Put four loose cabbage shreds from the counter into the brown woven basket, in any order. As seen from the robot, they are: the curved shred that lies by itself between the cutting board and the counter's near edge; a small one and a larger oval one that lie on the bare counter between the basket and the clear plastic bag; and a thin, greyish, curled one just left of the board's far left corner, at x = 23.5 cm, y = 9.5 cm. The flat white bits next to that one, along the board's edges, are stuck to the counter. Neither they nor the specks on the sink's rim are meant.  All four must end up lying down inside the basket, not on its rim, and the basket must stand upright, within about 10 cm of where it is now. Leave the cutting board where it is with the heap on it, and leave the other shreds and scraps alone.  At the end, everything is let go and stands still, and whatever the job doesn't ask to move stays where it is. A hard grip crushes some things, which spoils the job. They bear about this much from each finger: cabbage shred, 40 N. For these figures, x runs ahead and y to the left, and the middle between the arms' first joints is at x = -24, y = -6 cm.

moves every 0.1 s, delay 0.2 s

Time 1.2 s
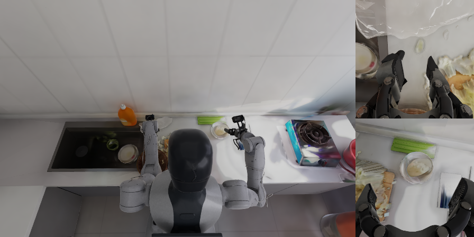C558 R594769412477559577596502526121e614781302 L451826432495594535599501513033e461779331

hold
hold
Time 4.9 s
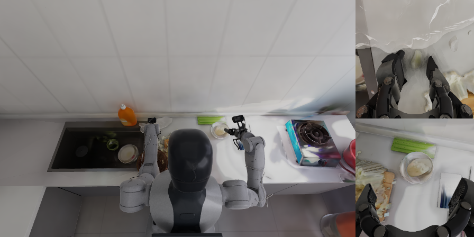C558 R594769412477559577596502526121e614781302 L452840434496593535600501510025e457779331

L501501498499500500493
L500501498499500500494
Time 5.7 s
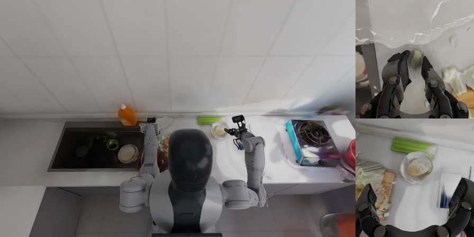C558 R594769412477559577596502526121e614781302 L452835432496594533599501510016e457779331

L502473500
L501485500
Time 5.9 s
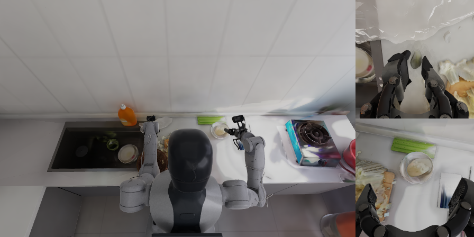C558 R594769412477559577596502526121e614781302 L452828433496594534599501510016e458779331

L502493501e496500501
L501498500e496500501
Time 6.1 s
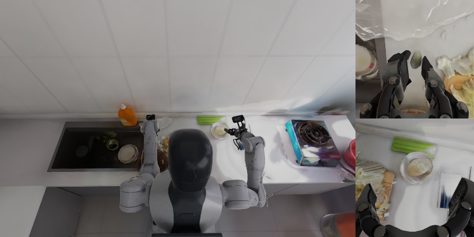C558 R594769412477559577596502526121e614781302 L452825432496594535599501510016e458779332

hold
hold
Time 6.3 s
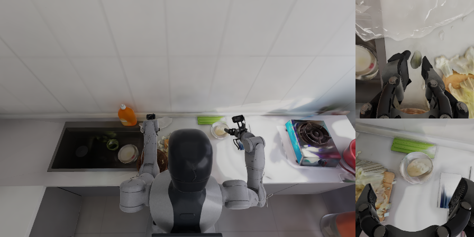C558 R594769412477559577596502526121e614781302 L452824432496594535600500510016e457779332

hold
hold
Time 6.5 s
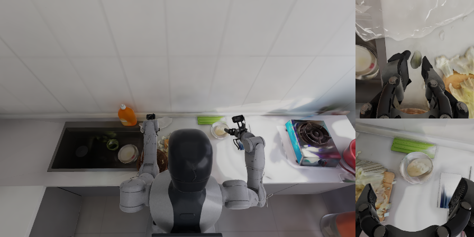C558 R594769412477559577596502526121e614781302 L452824432496594535600501510016e457780331

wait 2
L498489496506500500490
L496478491513500501490
L494470473519505501490
L493468457522510501490
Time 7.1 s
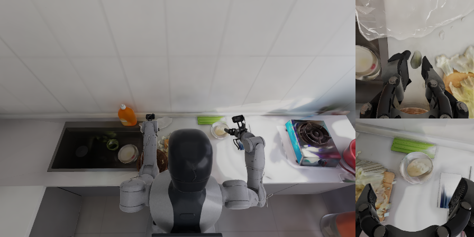C558 R594769412477559577596502526121e614781302 L451819431495590543600500510016e457783325

L494481442512515501490
L498494434502519501490
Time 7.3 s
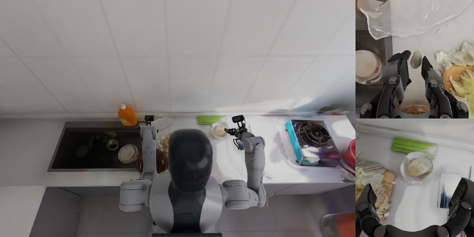C558 R594769412477559577596502526121e614781302 L450811424499582558600500502016e456788313

L503500435492521502490e416500459
L507503435486523504490e355473480
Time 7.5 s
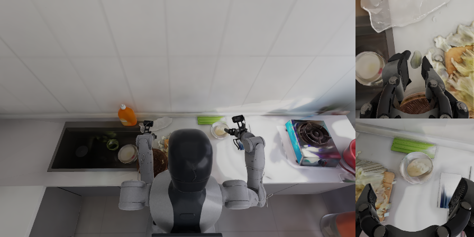C558 R594769412477559577596502526121e614781302 L451810410507580559599501487016e450791301

L512508433482527509490e351445501
L515514428480528512490e386434515
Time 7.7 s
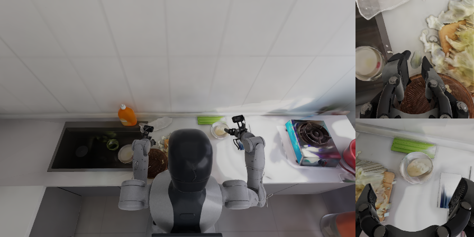C558 R594769412477559577596502526121e614781302 L454809400516584552597498474016e429787296

L511530441485524512490e439454508
L509542457491519508490
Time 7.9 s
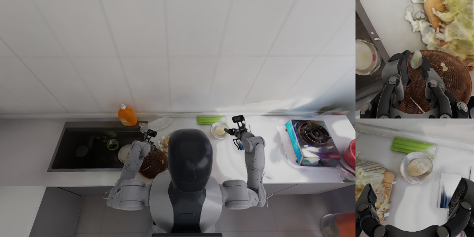C558 R594769412477559577596502526121e614781302 L458812384519592535589499455016e407777297

L507549472495510503490
L502550485498503501490e495496491
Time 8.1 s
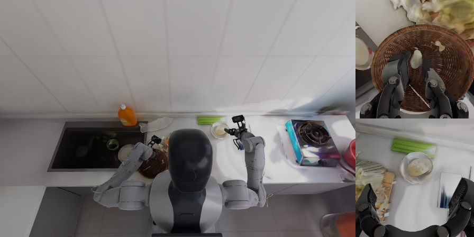C558 R594769412477559577596502526121e614781302 L461820376517595527582501443016e400772297

L499539491e495495497
L497527494
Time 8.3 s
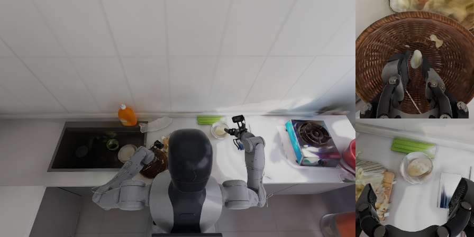C558 R594769412477559577596502526121e614781302 L462830373518595526580501441016e399771295

L499513498499500500514
L500506498499500500513
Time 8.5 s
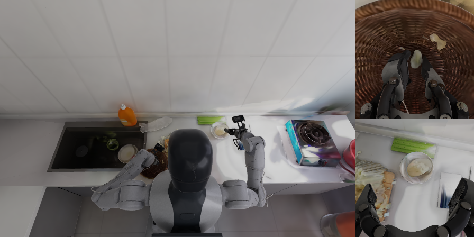C558 R594769412477559577596502526121e614781302 L461836372517595525580501440016e398771295

L501502500500500500510
Le496496504
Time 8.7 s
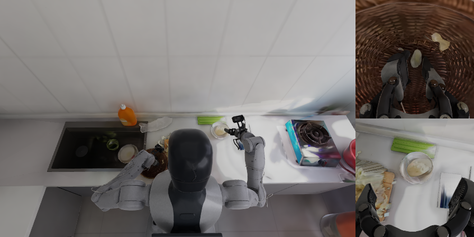C558 R594769412477559577596502526121e614781302 L461837371517596524580501440026e399771295

Le496496504
L498500502
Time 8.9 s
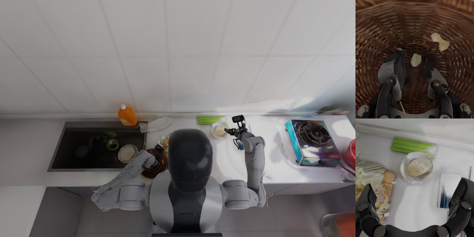C558 R594769412477559577596502526121e614781302 L462837371517596524580501440027e398770295

hold
hold
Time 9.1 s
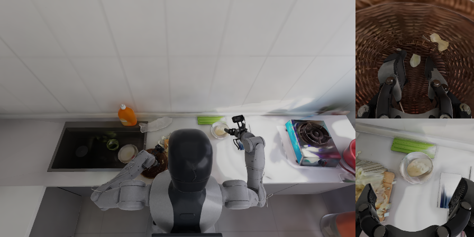C558 R594769412477559577596502526121e614781302 L461837371517596524580501440028e398770295

hold
hold
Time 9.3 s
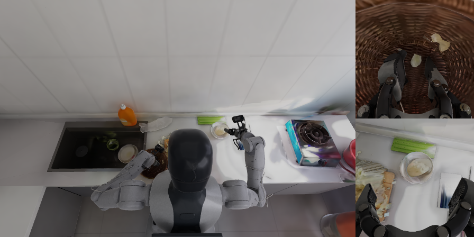C558 R594769412477559577596502526121e614781302 L461837371517596524580501440027e398770296

hold
hold
hold
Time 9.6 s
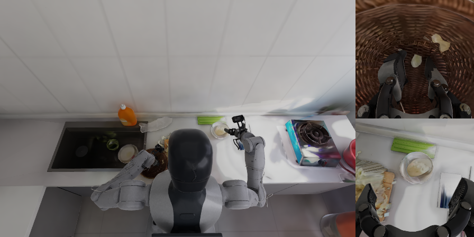C558 R594769412477559577596502526121e614781302 L461837371517596524580501440028e398770296

L500490501
L500480502
L501461508501496500500
L501449512501492500500
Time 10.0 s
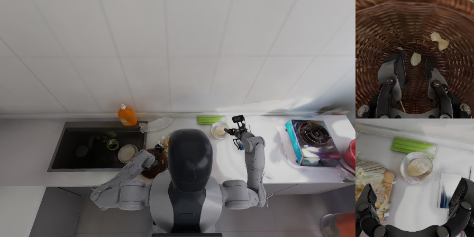C558 R594769412477559577596502526121e614781302 L461834371517596523580500440028e397769297

L503449529501488499500e500492535
L504455542501483499500e499482553
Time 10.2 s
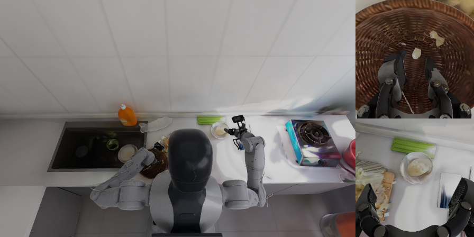C558 R594769412477559577596502526121e614781302 L461824373515596524584501445028e397768300

L503471555501481501500
L503486561500480502500
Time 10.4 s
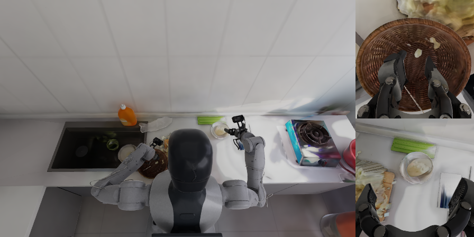C558 R594769412477559577596502526121e614781302 L462816380513596525590499457028e397766309

L505495562500479501500e522486554
L505497562500480501500
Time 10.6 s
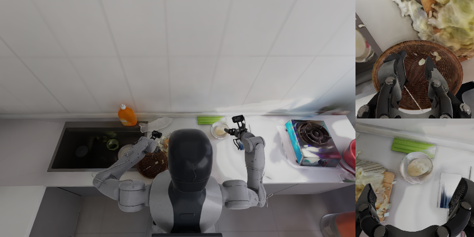C558 R594769412477559577596502526121e614781302 L462813393508596526596500472028e400763320

L505512555500483501500
L505525548499485500500
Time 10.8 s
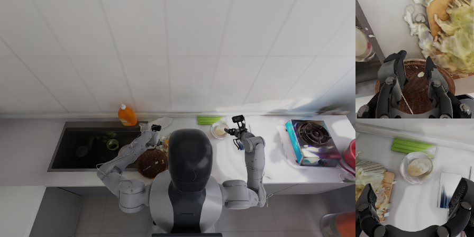C558 R594769412477559577596502526121e614781302 L462813405503596527599500487028e405761330

L503535528498490500500e522501517
L502536515499495500500e513502508
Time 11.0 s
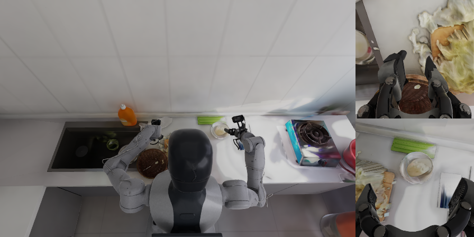C558 R594769412477559577596502526121e614781302 L462818415500596527600500498027e411762336

L500529505
L502522501
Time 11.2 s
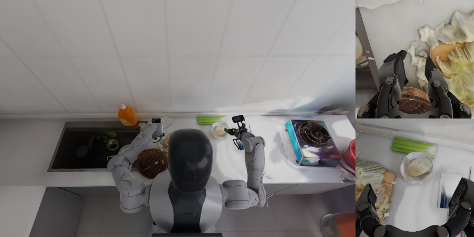C558 R594769412477559577596502526121e614781302 L462825419499596527600500502027e415763338

L502511500
L502504498
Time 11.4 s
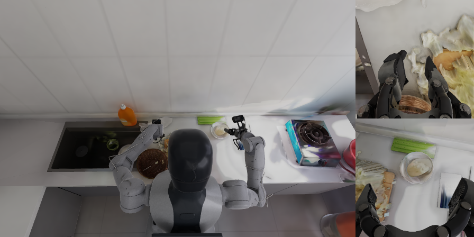C558 R594769412477559577596502526121e614781302 L462829420499596527600501503028e416764338

L502501499
L502501499
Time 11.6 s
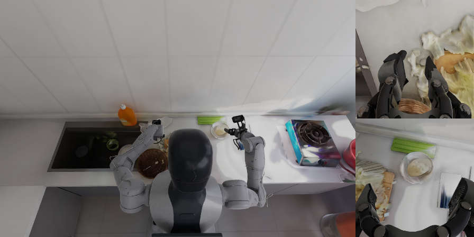C558 R594769412477559577596502526121e614781302 L462830420499596526600501503028e417764338

L502501499
hold
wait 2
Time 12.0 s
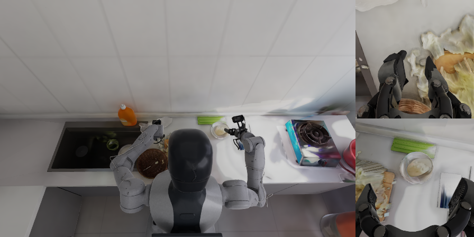C558 R594769412477559577596502526121e614781302 L463830420499597526600500503028e417764338

hold
L500508500
L499517499
L499520498
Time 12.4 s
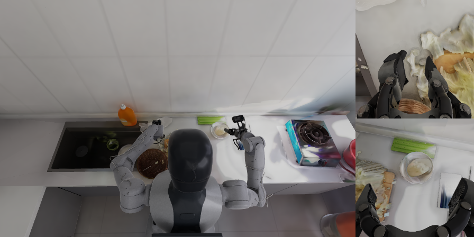C558 R594769412477559577596502526121e614781302 L463831420499596527600500502028e417765338

L499519499
L500514500
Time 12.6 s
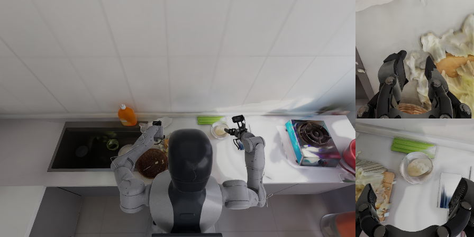C558 R594769412477559577596502526121e614781302 L463835420499596526600501502028e418766337

L500510499
L500507500
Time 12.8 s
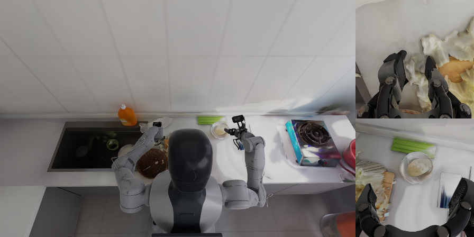C558 R594769412477559577596502526121e614781302 L463838420499596526600501502028e419767337

L499506500
L499504499500499500482
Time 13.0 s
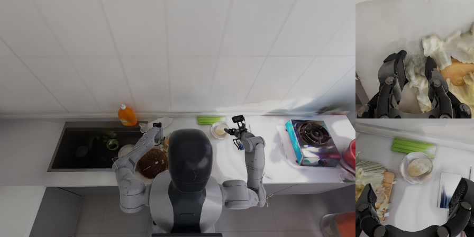C558 R594769412477559577596502526121e614781302 L463840420499596526600500502028e420767336

L499502499500499500482
L500502498499500500488
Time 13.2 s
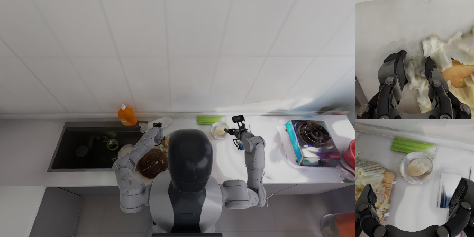C558 R594769412477559577596502526121e614781302 L463840420499596527600500502022e420768336

L500502498499500500494
L500502498499500500494
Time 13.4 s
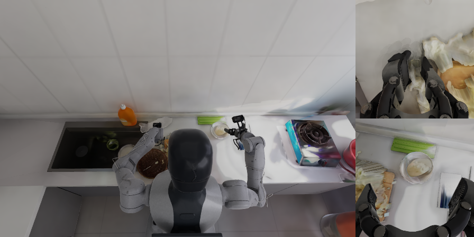C558 R594769412477559577596502526121e614781302 L463840420499596527600500502015e420768336

L500502498500500500494
L500494498500500500504
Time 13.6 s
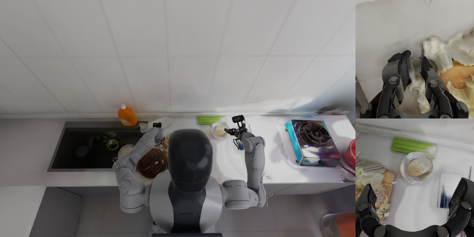C558 R594769412477559577596502526121e614781302 L463840420499596527600500502015e420768336

L500485498e493491504
L499472501e489485507
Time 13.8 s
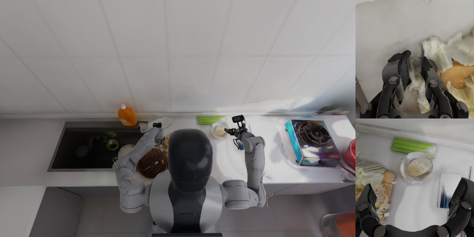C558 R594769412477559577596502526121e614781302 L463840419499596526600500502015e419767336

L498462503
L499466502
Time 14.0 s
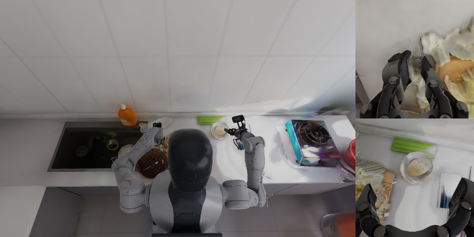C558 R594769412477559577596502526121e614781302 L463835419499597526600500503015e417765337

L499473500
L498486500
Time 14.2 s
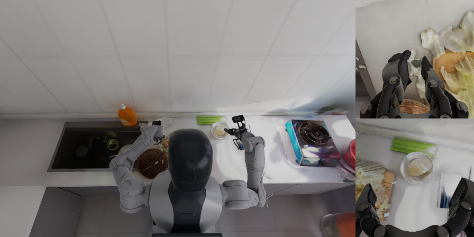C558 R594769412477559577596502526121e614781302 L463828419499596526600500502015e415763338

L498494502
L499499501
